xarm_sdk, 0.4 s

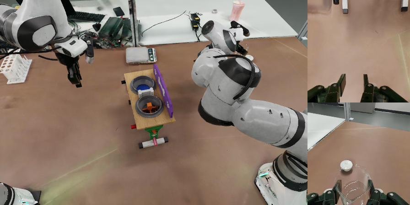R 661 -586 163, 24 -77 -59, -94 -33 5, 51. L 391 251 282, 1 2 -100, -99 -14 -1, 36. Camera -202 3 857, 62 -6 -79, -10 -99 0
right.set_servo_cartesian([660.8, -586.0, 162.6, 175.0, -54.0, -66.4])
right.set_gripper_position(497)
left.set_servo_cartesian([391.1, 251.0, 282.1, -179.5, 1.0, -82.1])
left.set_gripper_position(351)

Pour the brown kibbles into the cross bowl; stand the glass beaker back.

right.set_servo_cartesian([679.9, -613.1, 102.9, 178.1, -58.8, -71.2])
right.set_gripper_position(107)
left.set_servo_cartesian([391.1, 250.9, 282.3, -179.6, 1.0, -82.1])
left.set_gripper_position(347)
